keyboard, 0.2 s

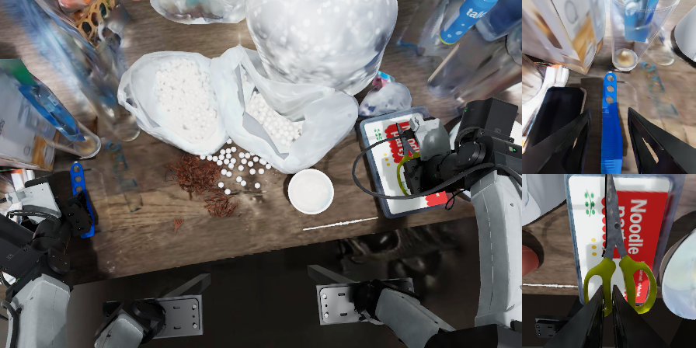R 309 652 125, -1 99 14, 97 -2 24, 14. L -404 707 81, -21 70 68, 96 1 29, 52. Camera 762, 1 98 19, 100 -1 0

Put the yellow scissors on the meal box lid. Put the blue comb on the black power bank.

R> f9 s2 k1 x6 L> r1
